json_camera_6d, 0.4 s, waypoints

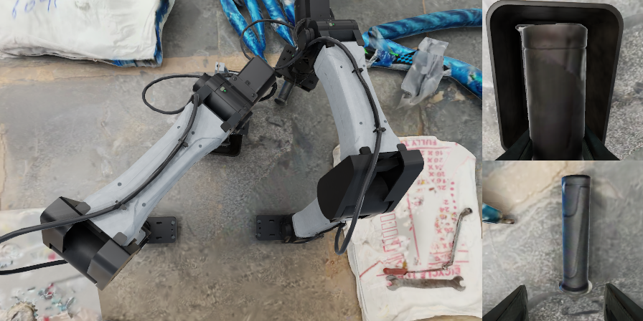R 130 -219 641, -3 -9 100, 91 42 7, 52. L -41 -97 591, -9 -9 99, 99 9 10, 27. Camera 714, 11 -6 -99
{"right": {"position": [0.130, -0.219, 0.641], "rotation": [0.423, -0.904, -0.071, 0.906, 0.418, 0.069], "gripper": 0.052}, "left": {"position": [-0.041, -0.097, 0.591], "rotation": [0.097, -0.992, -0.078, 0.991, 0.089, 0.102], "gripper": 0.027}}

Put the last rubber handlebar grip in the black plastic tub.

{"right": {"position": [0.142, -0.229, 0.648], "rotation": [0.439, -0.897, -0.058, 0.898, 0.434, 0.071], "gripper": 0.053}, "left": {"position": [-0.022, -0.102, 0.586], "rotation": [0.148, -0.985, -0.093, 0.985, 0.138, 0.099], "gripper": 0.017}}
